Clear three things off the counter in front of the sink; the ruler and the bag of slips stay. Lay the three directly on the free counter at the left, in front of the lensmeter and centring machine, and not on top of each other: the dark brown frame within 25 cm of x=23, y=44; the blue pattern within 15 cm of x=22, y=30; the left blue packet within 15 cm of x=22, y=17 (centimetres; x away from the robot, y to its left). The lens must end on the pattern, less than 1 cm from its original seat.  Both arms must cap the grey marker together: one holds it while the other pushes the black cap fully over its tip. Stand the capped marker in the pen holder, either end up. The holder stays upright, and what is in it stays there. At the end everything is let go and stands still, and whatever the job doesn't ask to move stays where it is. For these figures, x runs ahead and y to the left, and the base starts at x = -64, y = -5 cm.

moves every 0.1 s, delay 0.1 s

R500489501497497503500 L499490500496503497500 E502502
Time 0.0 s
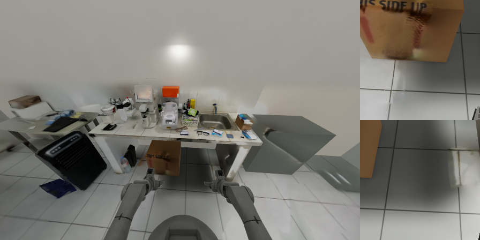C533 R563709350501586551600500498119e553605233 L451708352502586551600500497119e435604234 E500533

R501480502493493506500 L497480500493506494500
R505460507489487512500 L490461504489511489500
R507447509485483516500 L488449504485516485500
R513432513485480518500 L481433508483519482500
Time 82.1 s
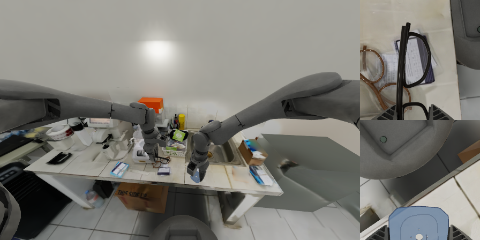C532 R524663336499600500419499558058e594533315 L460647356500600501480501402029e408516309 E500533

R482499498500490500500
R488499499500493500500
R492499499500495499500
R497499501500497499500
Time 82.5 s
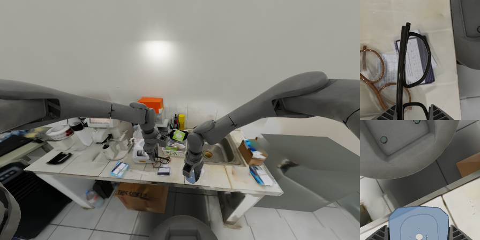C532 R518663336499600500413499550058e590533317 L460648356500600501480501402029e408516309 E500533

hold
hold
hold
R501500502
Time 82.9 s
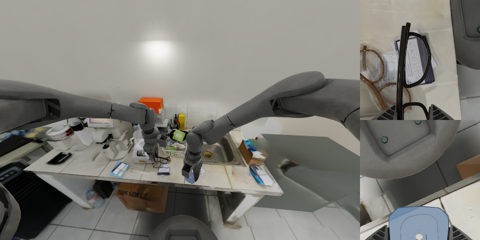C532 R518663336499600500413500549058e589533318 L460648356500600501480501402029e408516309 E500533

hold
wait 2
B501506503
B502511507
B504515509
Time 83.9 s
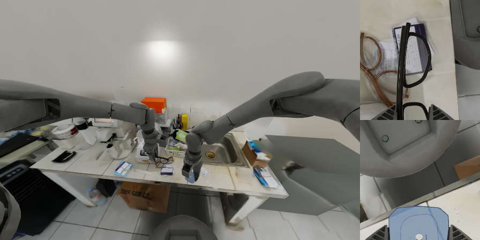C533 R515662336500600500413500549058e586533318 L457647357500600501480501402029e405516310 E500533

B509521511
B509521511
B509521511
B509521511
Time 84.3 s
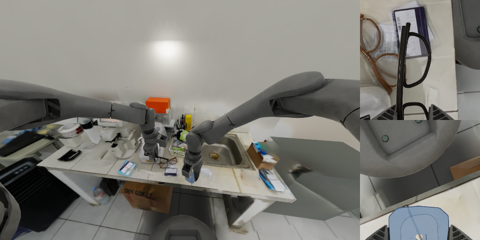C534 R516664335500600500413500548058e587534317 L458649355500600501480501402029e407517308 E500533

B509521511
B509521511
B509521511
B509521511
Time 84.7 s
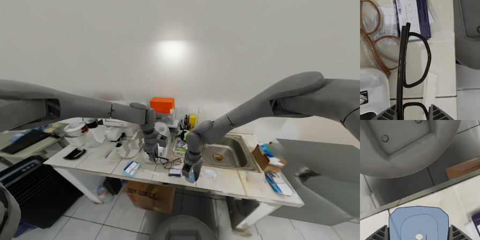C533 R516662333500600500413500549058e587532314 L458647353500600501480501402029e406515306 E500533

B509521511
B509522511
B509522511
B508522511
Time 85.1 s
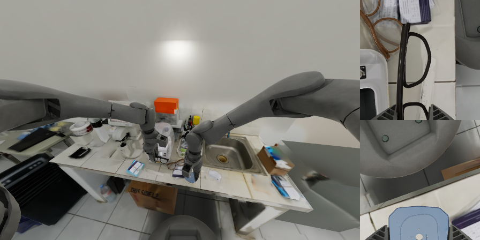C533 R519665334500600500412500548058e590535316 L461650354500600501481501402029e409518306 E500533

B509521511
B509521511
B509521511
B509521511
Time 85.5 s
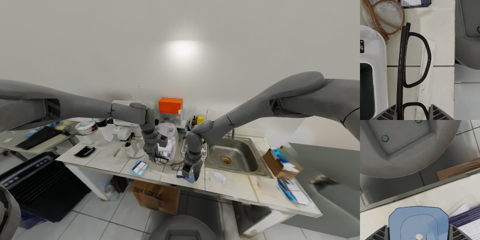C533 R516664334500600500413500549058e587535316 L458649354500600501480501402029e407518307 E500533

B509521511
B509521511
B509521511
B509521511
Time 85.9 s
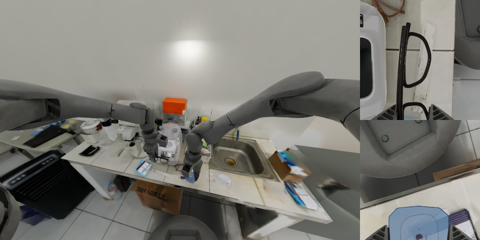C533 R514663335500600500412500548058e585533317 L456648355500600501481501402029e405516307 E500533

B509521511
B509521511
B509521511
B509521511
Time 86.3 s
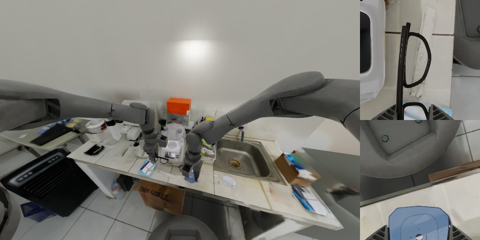C533 R515661336500600500412500548058e585531318 L457646356500600501480501402029e405514309 E500533

B509521511
B509521511
B509521511
B509521511
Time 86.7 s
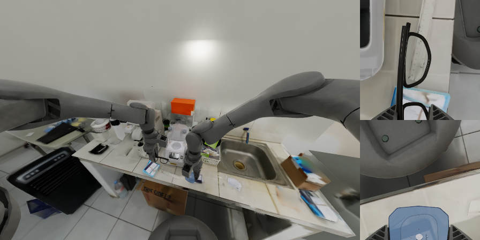C533 R518666334500600500412500548058e589537317 L459651354500600501481501402029e408520306 E500533

B509521511
B509521511
B509521511
B509521511
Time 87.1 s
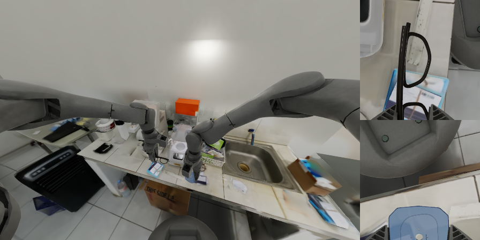C533 R515661335500600500412500548058e586531318 L457646354500600501481501402029e405514307 E500533

B509521511
B509521511
B509521511
B509521511
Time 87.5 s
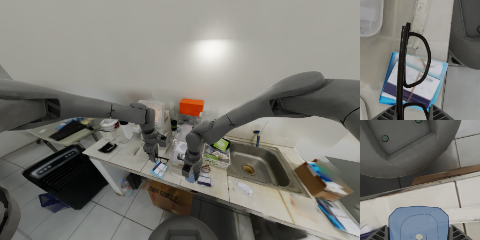C533 R515659334500600500412500548058e586529316 L456644353500600501481501402029e405512306 E500533

B509521511
B509521510
B509520511
B509520511
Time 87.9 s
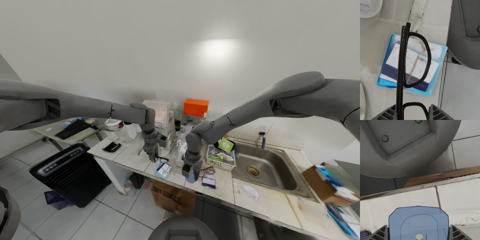C533 R514666333500600500412500548058e585536315 L456650353500600501481501402029e405519305 E500533

B509520511
B509521511
B509521511
B509521511
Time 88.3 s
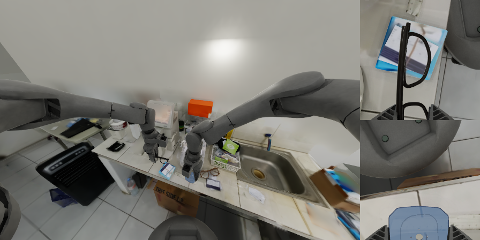C533 R517665334500600500412500548058e588535316 L459650354500600501481501402029e407518306 E500533

B509521511
B509521511
B509521511
B510521511
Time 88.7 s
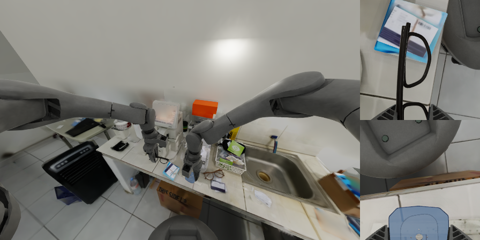C533 R515661334500600500412500548058e586531316 L457646354500600501481501402029e405514306 E500533

B510521511
B510520511
B509520511
B509520511
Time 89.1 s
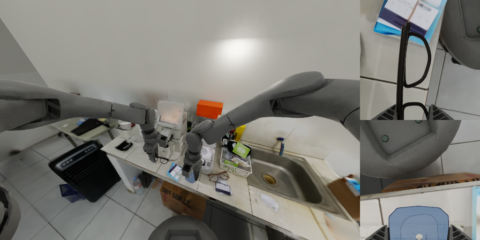C533 R515662334500600500413500549058e585533315 L457647354500600501480501402029e405516308 E500533

B509520511
B509521511
B509521511
B509521511
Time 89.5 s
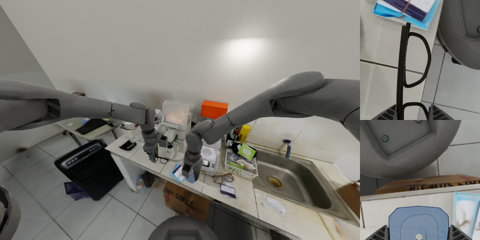C533 R513660334500600500413500549058e583530316 L455645355500600501480501402029e403513308 E500533

B509521511
B509521511
B509521511
B509521511
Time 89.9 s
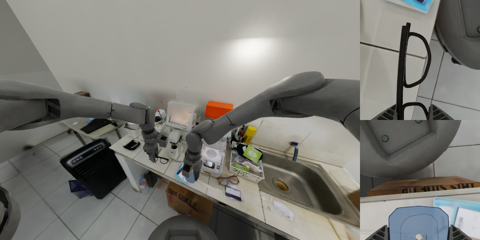C533 R517661335500600500412500548058e588531317 L459646355500600501481501402029e407514308 E500533

B509520511
B509520511
B509520511
B509520511
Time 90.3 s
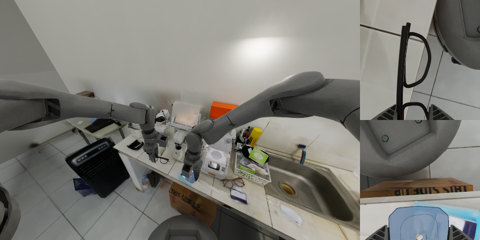C533 R515661334500600500413500549058e586532315 L457646354500600501479501402029e405515308 E500533

B509521511
B509521511
B509521511
B509521511
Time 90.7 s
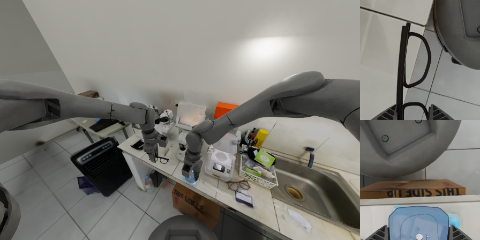C533 R511661332500600500413500549058e582531314 L453646352500600501480501402029e402514306 E500533

B507516507
B505512504
B503507502
hold
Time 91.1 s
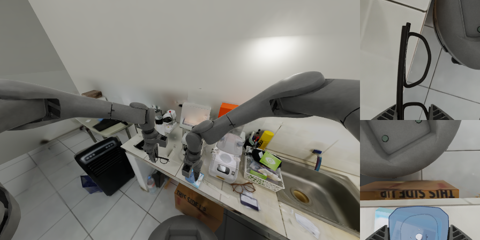C533 R518666331500600500413500549058e588536312 L460651351500600501479501402029e408519305 E500533

hold
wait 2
R496500503 L489500500
R492501506 L477500500
R485502511 L468500500
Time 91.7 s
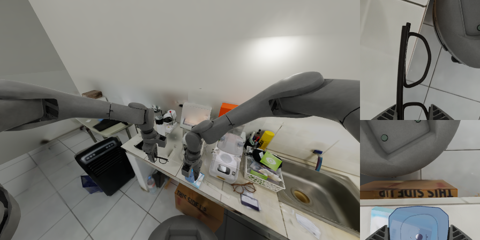C533 R512659336500600500413500548058e583530318 L452645355499600501480501402029e402512307 E500533

R481503514 L465499500500499500500
R476505517 L472498501
R473506519 L480498502
R471509519 L487499502
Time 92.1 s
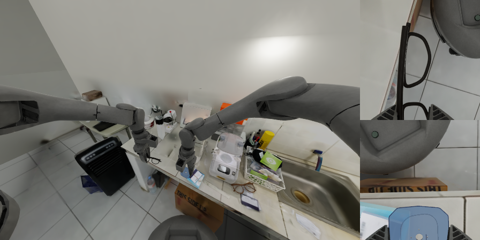C533 R503661345500600501413499548058e574535319 L440645355499600501481500402029e396512301 E500533

R472512518499499500500 L491500501
R480519510 L495500501
R488524505 L497500501
R495523501
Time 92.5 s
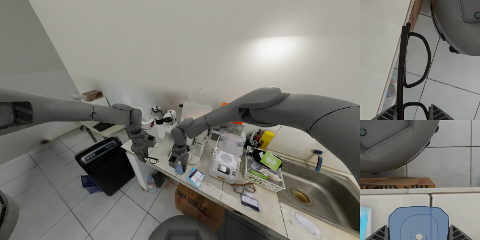C533 R496666351500600500412500548058e566541320 L438645355500600501481501402029e394512300 E500533

R498521499 Le504495503
R500516499 Le504495503
R500512499 L502497504
R501508500 L502499501
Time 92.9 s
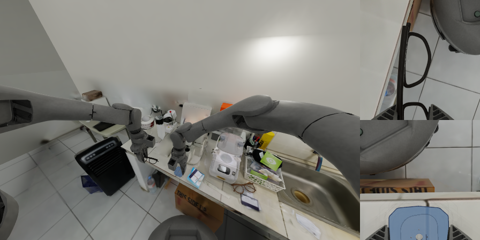C533 R494673351500600500412500548058e563546319 L438644355499600501481501402029e395511300 E500533

R501506500e501508498 L500501498
R501504500e502506498
R501502499
R502500501
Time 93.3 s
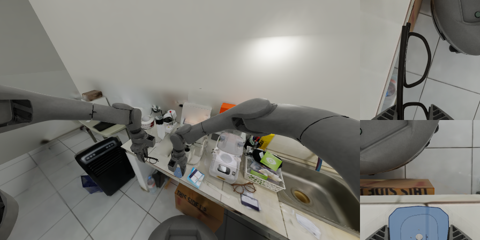C533 R494674350499600500412500547058e563548318 L438644355499600501481501402029e395510300 E500533

R502500501
hold
hold
hold
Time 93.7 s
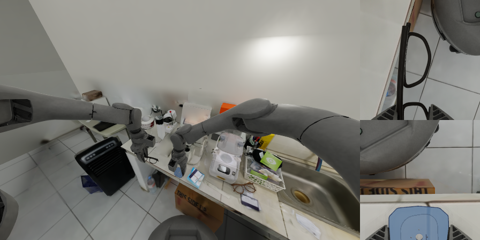C533 R495674351500600500412500548058e563548318 L438644355499600501481501402029e395510300 E500533

hold
R500500500500500500514
R500500500500500500511
R500500500500500500507
hold
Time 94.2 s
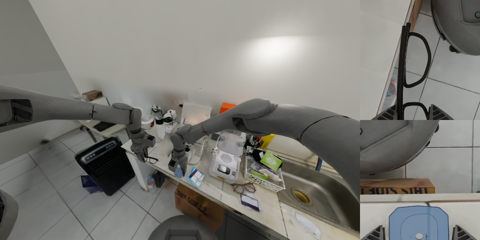C533 R495674351500600500412500548068e563548318 L438644355499600501481501402029e395510300 E500533

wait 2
R500492500
R500485500
R500471502 L506505504
R501461501 L513510508
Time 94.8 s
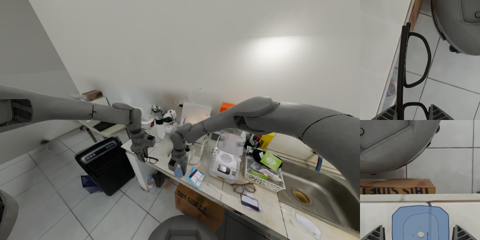C533 R495669350500600499412500547068e566544319 L439645355500600501481501402029e397511302 E500533

R513460492 L522518514
R525463482 L530524517
R531472478 L538530520
R531480479 L544534522498499501500
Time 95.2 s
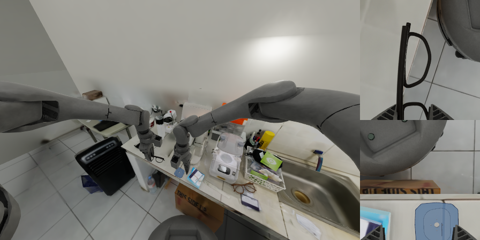C533 R501657344500600499412500547068e573535320 L448651362500600501481501402029e405515309 E500533

R526486482 L539537519
R521489486 L532539514
R515492491 L518536506
R511494494 L509532501
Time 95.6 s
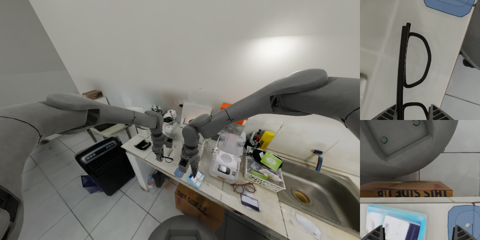C533 R511652336500600499412500547068e584528317 L462666369499600500482500402029e421526318 E500533

R507496497 L503524499
R505497499 L501518500e502516500
R503498501 L500512501e499512499
R502499502e502503499 L499510497
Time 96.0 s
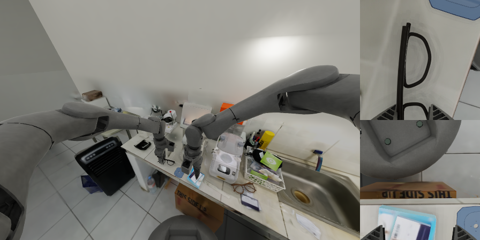C533 R512651334500600499412500548068e586527316 L463672370499600500482500402029e424532319 E500533

R501500503e502504499 L499505499
hold
hold
hold
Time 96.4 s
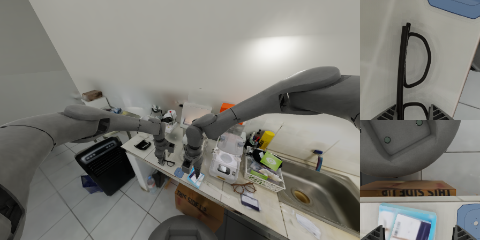C533 R513651335500600500412500548068e587527316 L463674369499600500482499402029e424533319 E500533

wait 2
L499500500500500500520
L499500500500500500520
L499500500500500500513
hold
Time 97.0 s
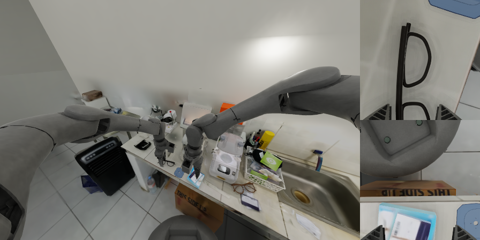C533 R513651335500600500412500548068e587527316 L463674369499600500482499402047e424533319 E500533

hold
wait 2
L500492500
L500485500
L500471500
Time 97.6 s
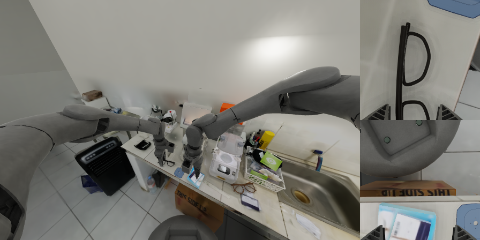C533 R513651335500600500412500548068e587527316 L463672369499600500482499402047e423531319 E500533

L500461499
L500457496
L500457492
L500465489
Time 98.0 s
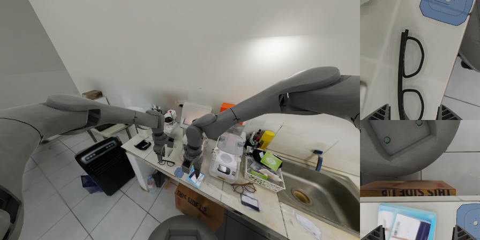C533 R513651335500600500412500548068e587527316 L463657367499600499481499402047e418523317 E500533

L499472489e484484492
L499481491
L499486494
L499492497
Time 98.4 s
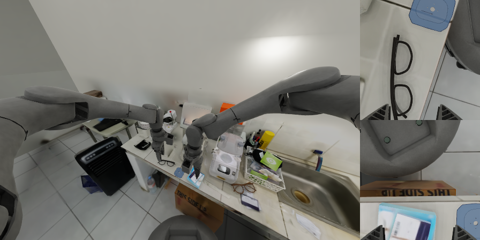C533 R513651335500600500412500548068e587527316 L463649363499600500482499402047e414518315 E500533

L500496499
hold
hold
hold
hold
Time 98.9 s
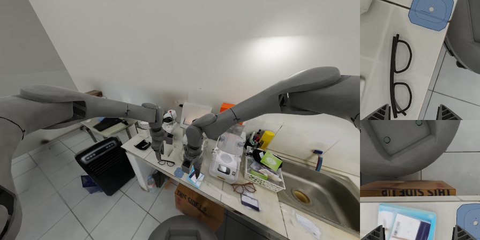C533 R513651335500600500412500548068e587527316 L463648363499600500482500402047e413517315 E500533

hold
hold
hold
hold
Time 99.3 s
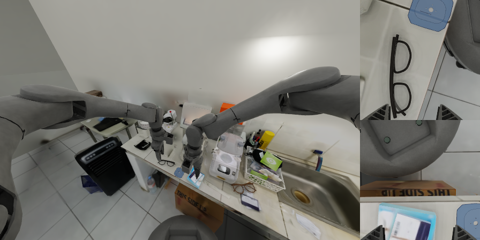C533 R513651335500600500412500548068e587527316 L463648363499600500482499402047e413517315 E500533

hold
hold
hold
hold
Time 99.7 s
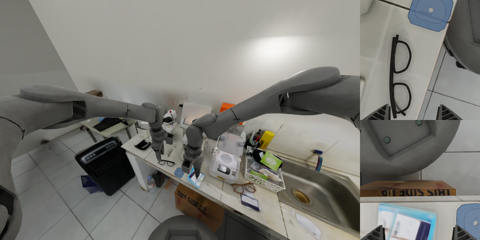C533 R513651335500600500412500548068e587527316 L463648363499600500482499402047e413517315 E500533

hold
hold
hold
hold
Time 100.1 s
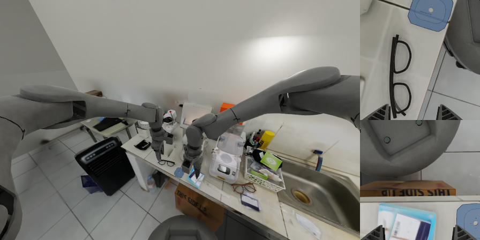C533 R513651335500600500412500548068e587527316 L463648363499600500482499402047e413517315 E500533

done
